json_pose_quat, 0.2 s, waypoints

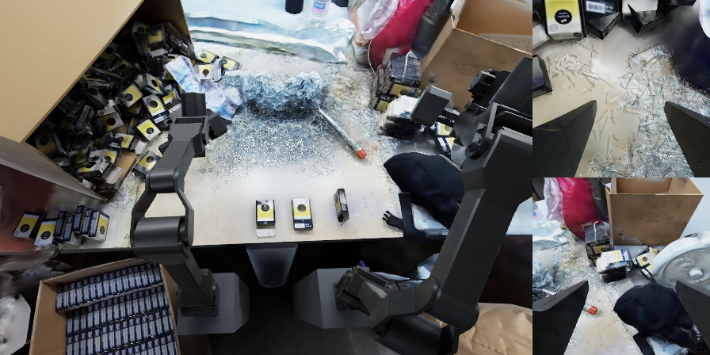R 298 -357 345, 69 -42 -59, -52 -86 0, 85. L 445 229 68, 51 27 -82, 54 -84 6, 65. Camera -15 33 770, 42 -2 -91, -4 -100 1
{"right": {"position": [0.298, -0.357, 0.345], "rotation": [0.120, 0.859, -0.240, 0.436], "gripper": 0.085}, "left": {"position": [0.445, 0.229, 0.068], "rotation": [0.057, -0.911, -0.279, -0.297], "gripper": 0.065}}

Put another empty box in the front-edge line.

{"right": {"rotation": [0.120, 0.859, -0.241, 0.436]}, "left": {"position": [0.467, 0.308, 0.063], "rotation": [0.082, -0.888, -0.326, -0.315], "gripper": 0.066}}
